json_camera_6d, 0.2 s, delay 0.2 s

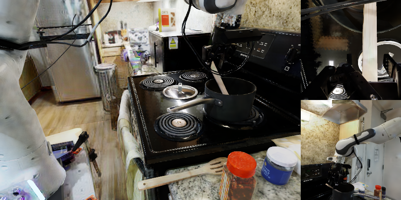R 269 -140 758, -1 76 66, -96 17 -21, 55. Camera 394, -6 -89 -45
{"arm": {"position": [0.269, -0.140, 0.758], "rotation": [0.265, 0.634, -0.727, -0.964, 0.167, -0.206], "gripper": 0.055}}

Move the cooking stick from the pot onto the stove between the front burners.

{"arm": {"position": [0.266, -0.134, 0.765], "rotation": [0.245, 0.633, -0.735, -0.970, 0.156, -0.189], "gripper": 0.056}}
